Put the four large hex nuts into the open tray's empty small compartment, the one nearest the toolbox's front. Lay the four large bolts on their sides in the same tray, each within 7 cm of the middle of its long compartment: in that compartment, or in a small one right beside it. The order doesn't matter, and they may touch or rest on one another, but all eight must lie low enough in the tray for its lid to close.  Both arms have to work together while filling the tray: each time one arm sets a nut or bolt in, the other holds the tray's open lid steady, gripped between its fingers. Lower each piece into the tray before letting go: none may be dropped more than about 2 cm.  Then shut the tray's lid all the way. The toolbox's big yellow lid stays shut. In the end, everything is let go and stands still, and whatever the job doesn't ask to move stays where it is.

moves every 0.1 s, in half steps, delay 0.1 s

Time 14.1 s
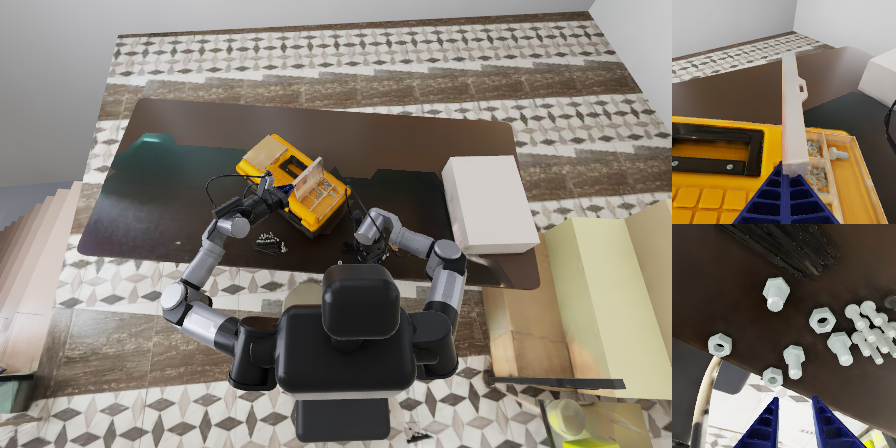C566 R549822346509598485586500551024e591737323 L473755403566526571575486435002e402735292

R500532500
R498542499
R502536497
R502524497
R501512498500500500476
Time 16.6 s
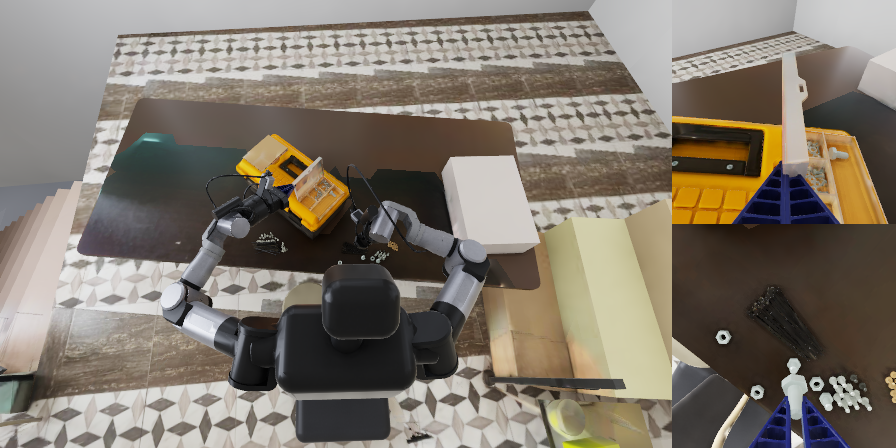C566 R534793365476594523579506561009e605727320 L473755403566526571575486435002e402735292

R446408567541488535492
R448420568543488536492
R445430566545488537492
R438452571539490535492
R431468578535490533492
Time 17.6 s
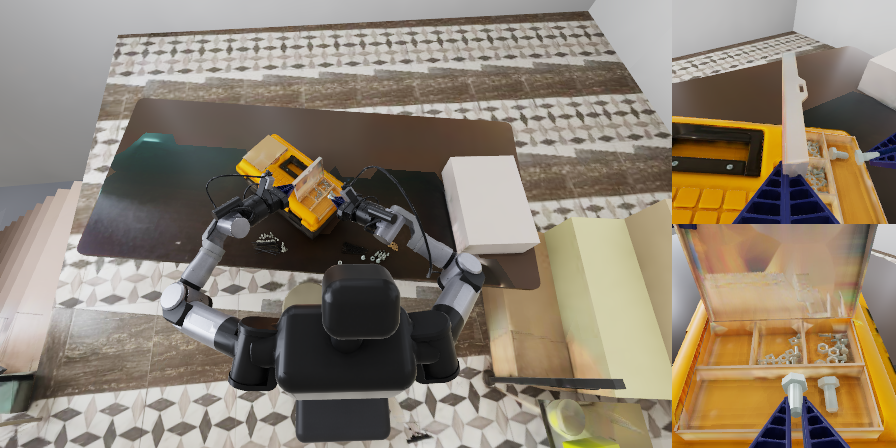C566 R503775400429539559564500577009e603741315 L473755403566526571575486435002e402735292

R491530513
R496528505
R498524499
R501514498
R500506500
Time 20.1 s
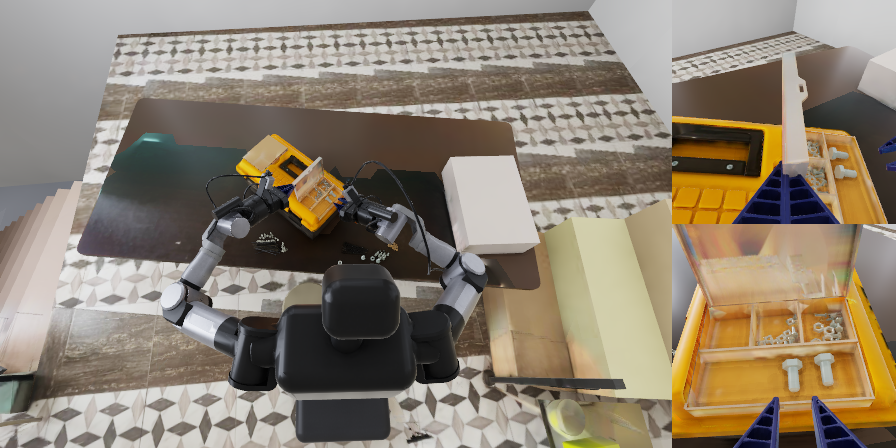C566 R512773391439557554569505572024e605736316 L473755403566526571575486435002e402735292

R566514419460512466500
R556544429457514464500
R547554445457514464500
R540572448456514466500
R542586449455516463500
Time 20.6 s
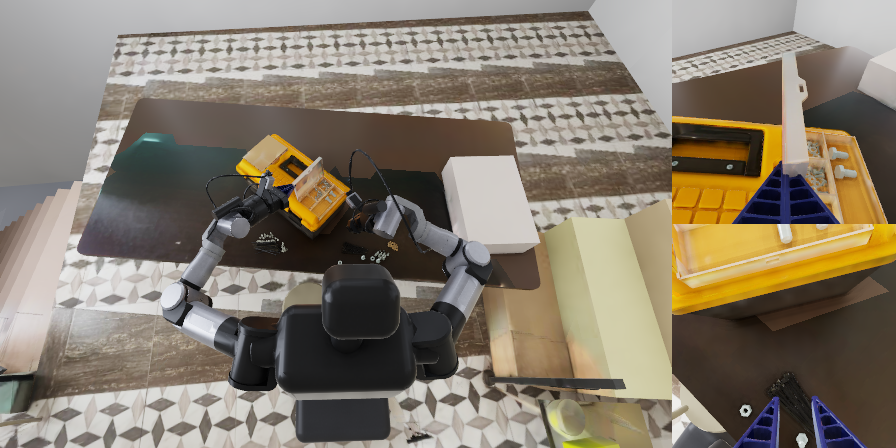C566 R525783375465588533578508562024e603727321 L473755403566526571575486435002e402735292

R543596444454516462500
R544598446455516463500e428526522
R543596447457516464500e422528515
R540594448456516466500
R531582468470512476500
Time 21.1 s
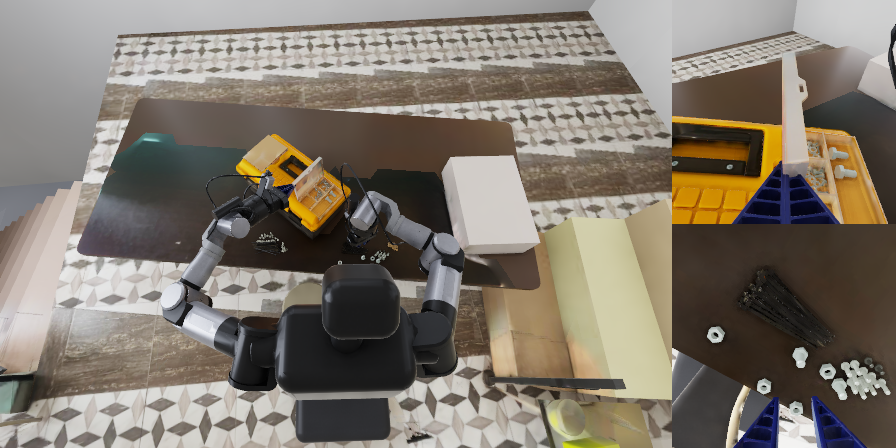C566 R535808360499600495588503548024e585731327 L473755403566526571575486435002e402735292

R520572482485508487500
R510550493495504494500
R506532495
R503514500
R503506500
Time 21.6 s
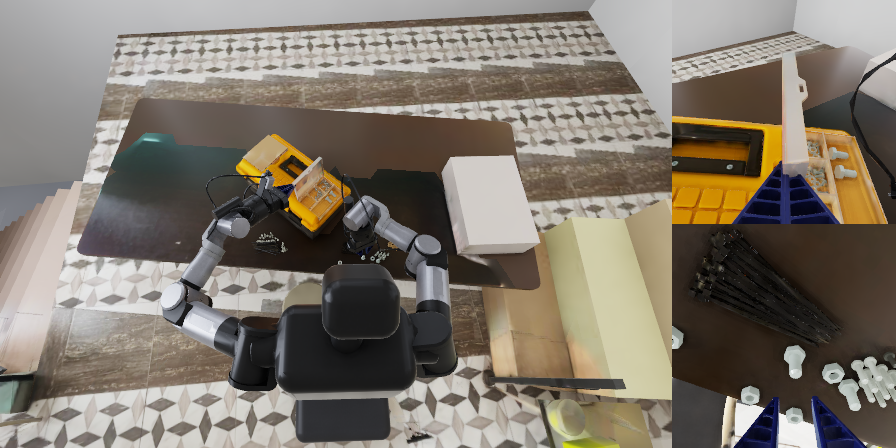C566 R539821357508599485590500544024e575736327 L473755403566526571575486435002e402735292

hold
hold
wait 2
R500508500
R500516500
R502532497
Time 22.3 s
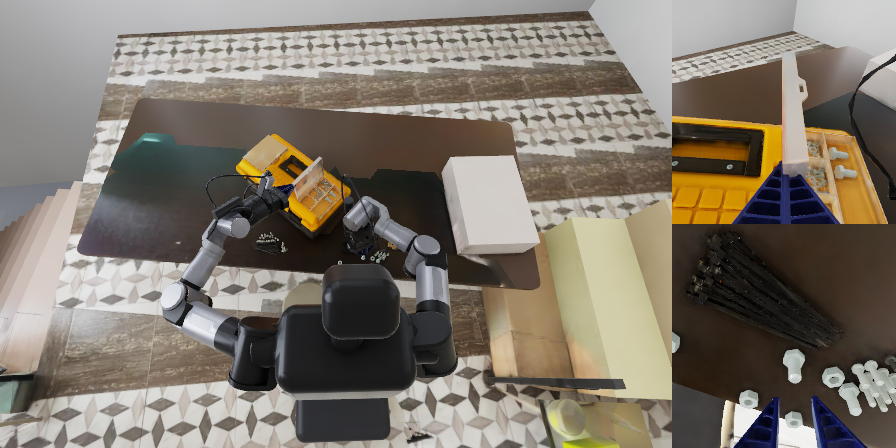C566 R539823357508599485590500544024e574737327 L473755403566526571575486435002e402735292

R502542497
R502534497
R503524500
R503512500500500500476
R501504498500500500476
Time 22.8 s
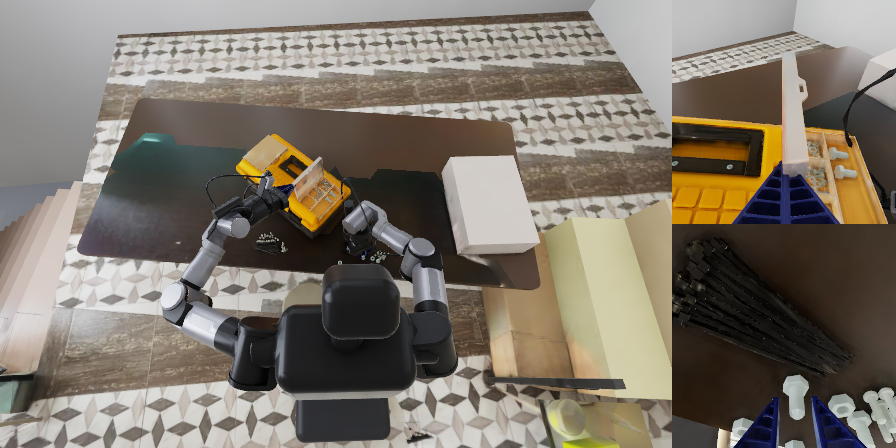C566 R539831357508599485590500544011e572740326 L473755403566526571575486435002e402735292

R500500500500500500490
R503500500500500500492
R503500500500500500492
R502500501500500500492
hold
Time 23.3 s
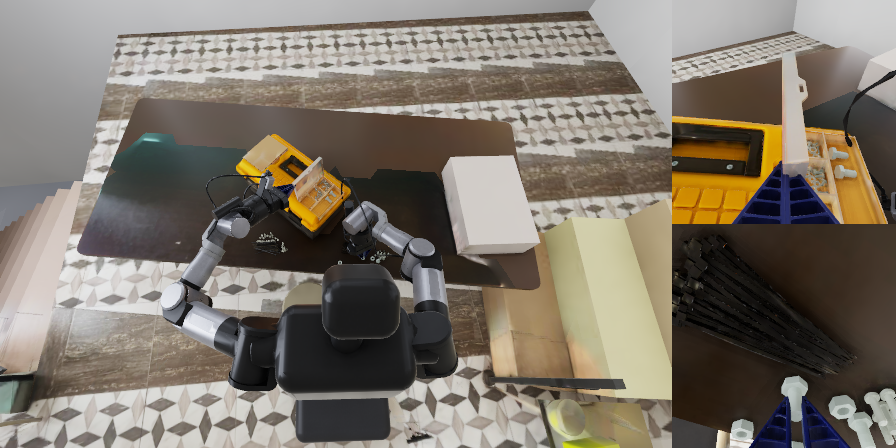C566 R539831357507599485590500544009e572740326 L473755403566526571575486435002e402735292

hold
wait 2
R500488500
R500476500
R499448502
R496428502
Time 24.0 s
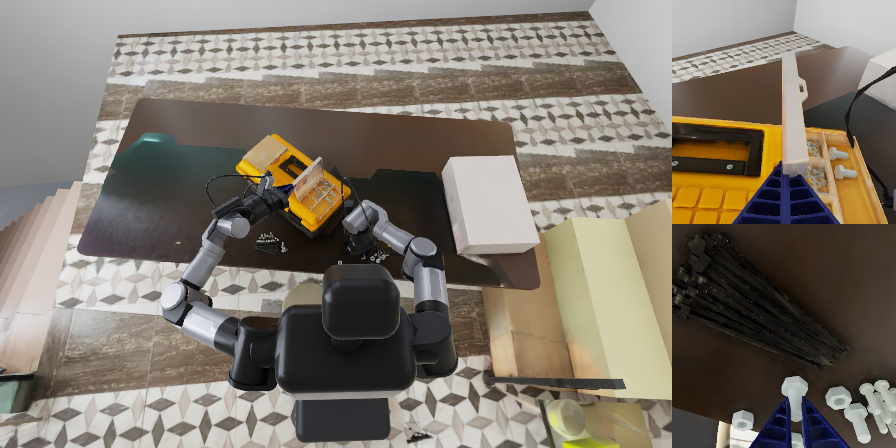C566 R539825356508598484590500544009e576738326 L473755403566526571575486435002e402735292

R478408521518494516492
R463396537536488529492
R454388543544484534492
R447390543547482537492
R448390544549482538492
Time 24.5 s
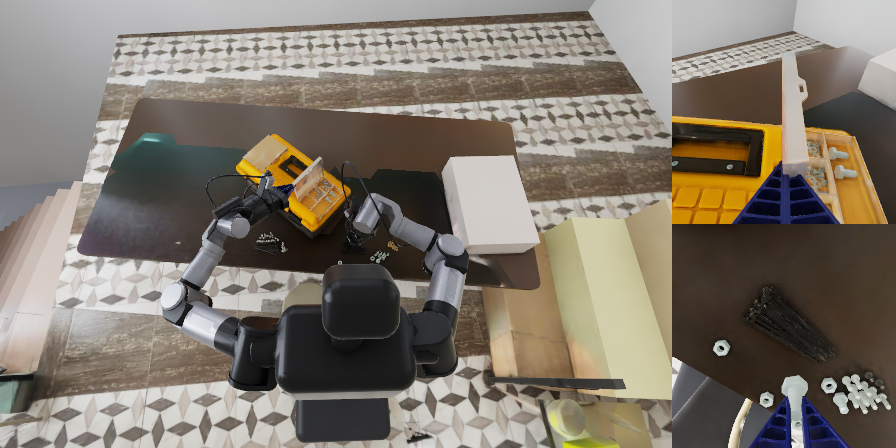C566 R530799366484598515585506553009e593730325 L473755403566526571575486435002e402735292

R449390542547482537492
R449404542547482537492
R449416542546482538492
R442438549545484537492
R433450562546486536492
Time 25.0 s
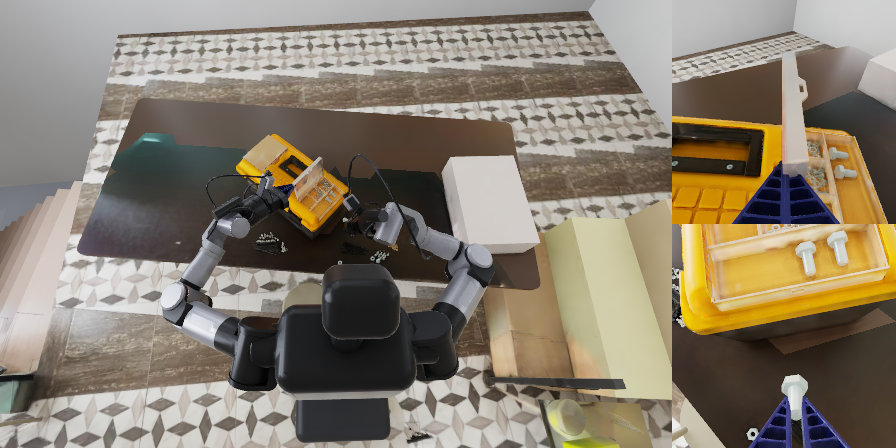C566 R515774380448570549572506569009e605731318 L473755403566526571575486435002e402735292

R425486562540486534492
R425514566538488533492
R441534554526492522492e459568485
R456534540515496513492
R474528528507498507492
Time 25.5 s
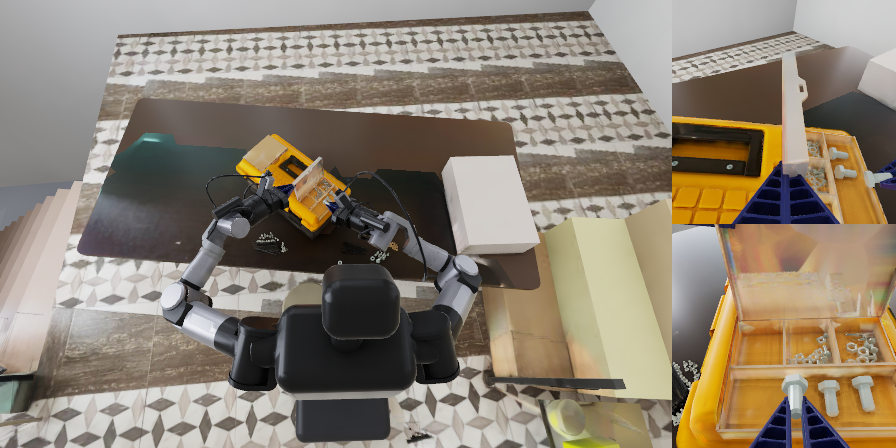C566 R497774395429538559564499577009e601744314 L473755403566526571575486435002e402735292

R489536512
R496530505
R497524500
R502516501
R501506498
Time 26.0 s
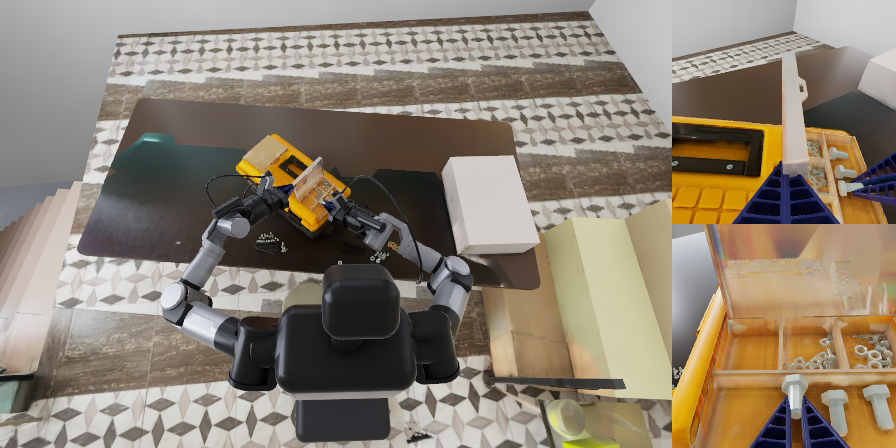C566 R496781397429537559564500577009e597747314 L473755403566526571575486435002e402735292

hold
hold
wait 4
R500500500500502500516
R500500500500502500516
R497500498499500502512
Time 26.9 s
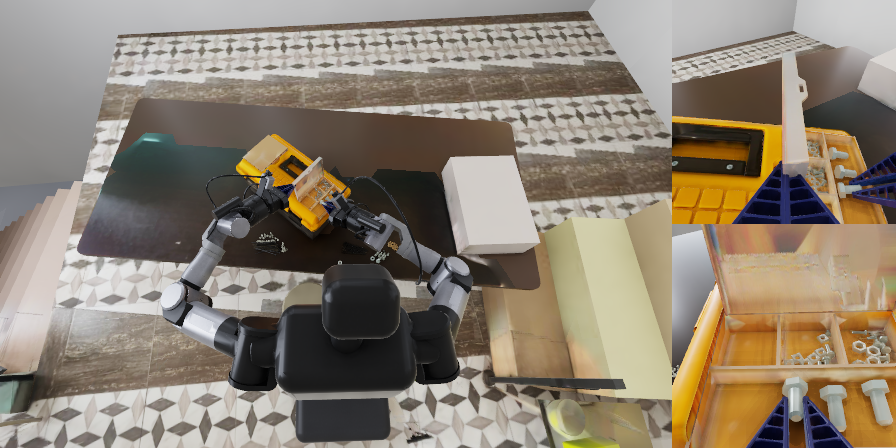C566 R496781397429538560564500577022e597748313 L473755403566526571575486435002e402735292

hold
hold
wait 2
R503490500
R505480496
R517460487498502499500
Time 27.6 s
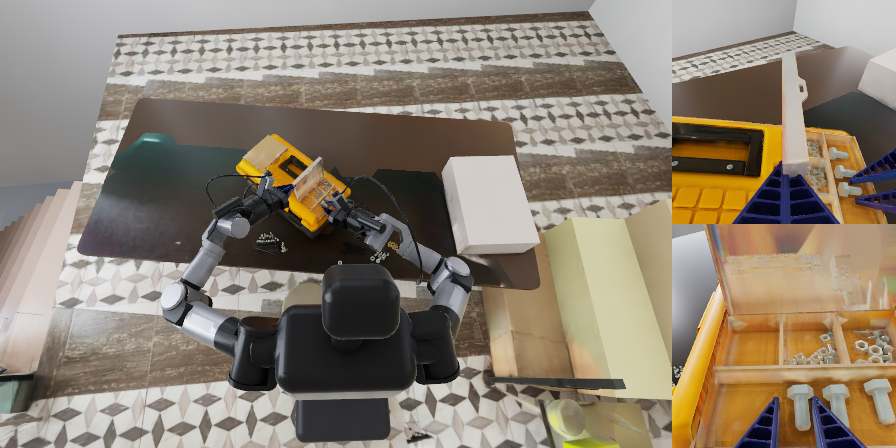C566 R497780396429538559564500577024e598747313 L473755403566526571575486435002e402735292

R525446479495502496500
R552454459478514489500
R574468442460524483500
R581486433459524482500
R587504435461526482500
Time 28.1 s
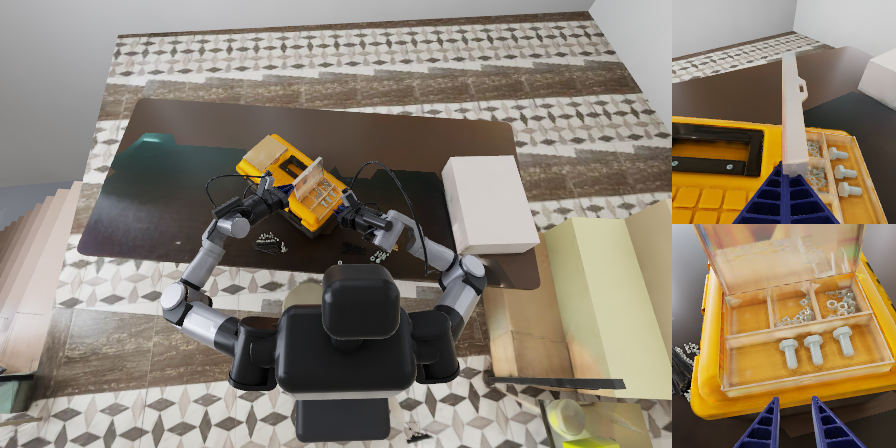C566 R510773386441557557574510566024e605740314 L473755403566526571575486435002e402735292

R577528442457526481500
R564538453455526480500
R562552459455528480500
R563566457454528479500
R566578454452530478500
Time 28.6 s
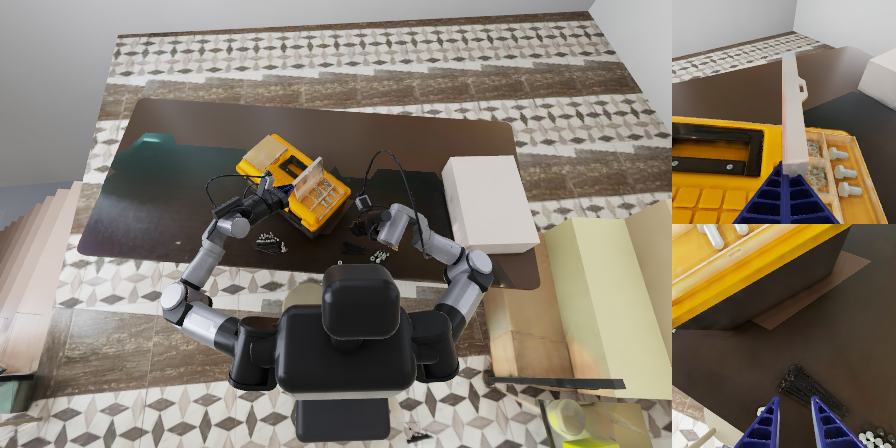C566 R530783372467586538591518538024e607733316 L473755403566526571575486435002e402735292

R566580454454530479500
R567582452454528479500
R568582453454530479500
R566582454452530480500
R563580454452528480500
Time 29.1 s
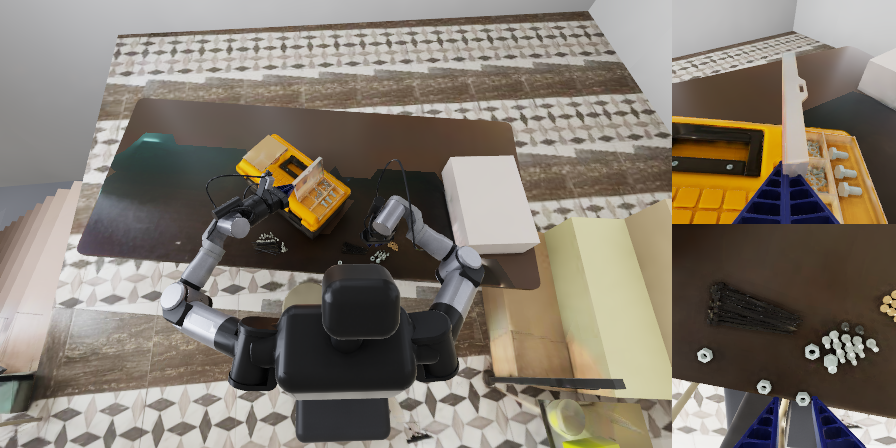C566 R547805359491600502599509506024e601736319 L473755403566526571575486435002e402735292

R544572470469518485500
R526566484484510491500
R511548491494504498500e493502503
R506532495e500494503
R506512502
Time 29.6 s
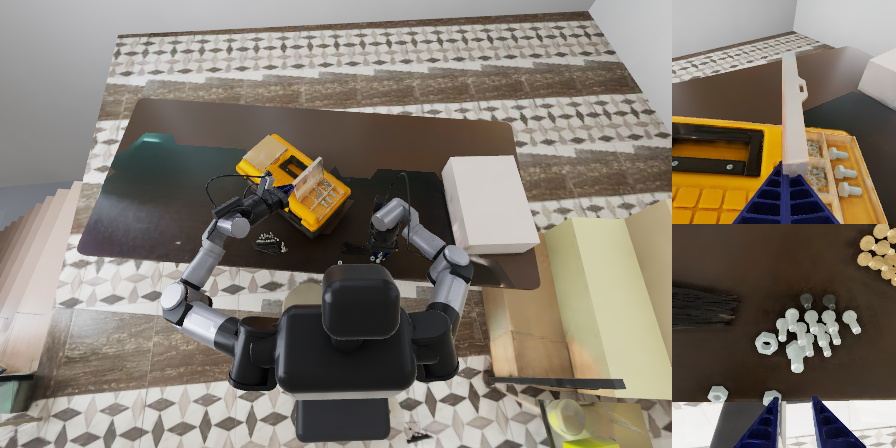C566 R555821353498598483600501493024e595739320 L473755403566526571575486435002e402735292

hold
hold
hold
R500508500
R500516500
R498532499
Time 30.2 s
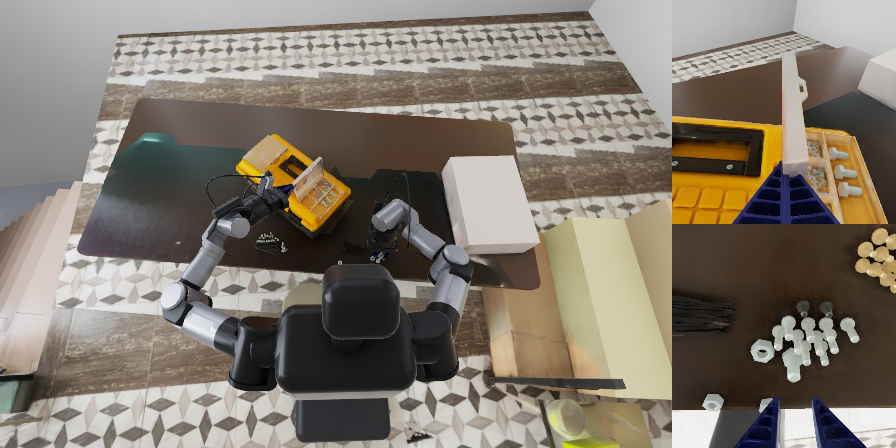C566 R555823353498599483600501493024e595739320 L473755403566526571575486435002e402735292

R498542499
R501536496
R502524497
R501512498500502497476
R500504500500500497476
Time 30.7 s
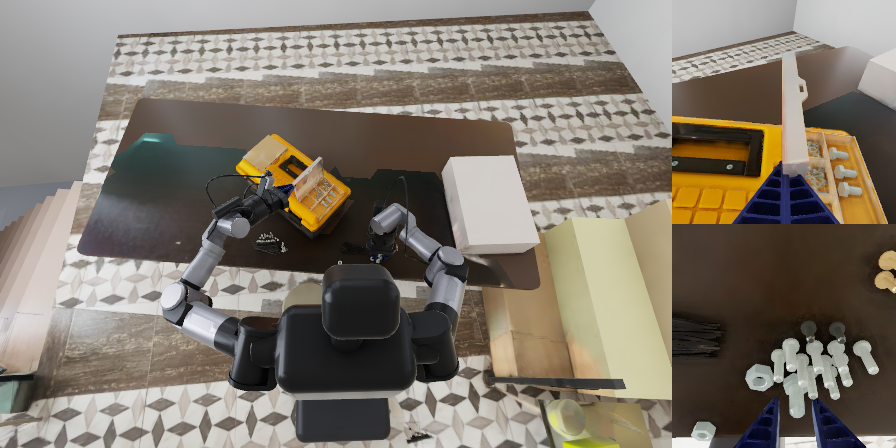C566 R555830353499598483600500493011e592742320 L473755403566526571575486435002e402735292

R500500500500500500490
R503500500500500500492
R503500500500500500492
R500500500500500500492
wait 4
R500488500
R500476500
R498450503
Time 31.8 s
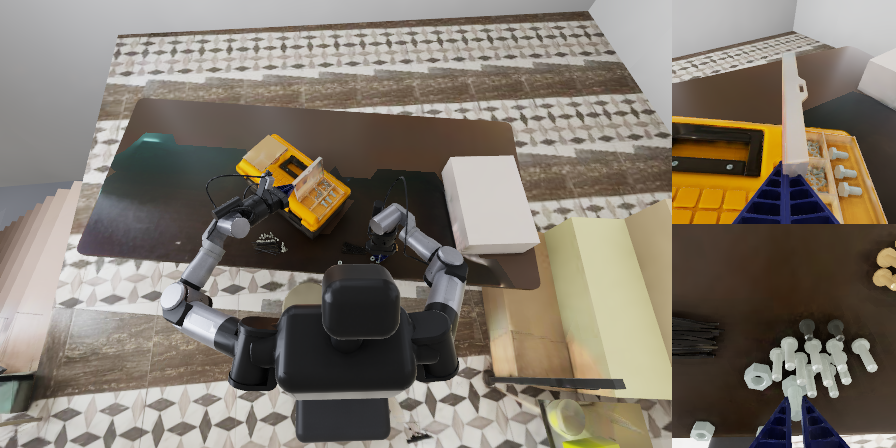C566 R555829353499598482600500493009e593741320 L473755403566526571575486435002e402735292

R495432504
R470416520520488510492
R448408531537476517492
R429404537546470521492
R423408538549468521492
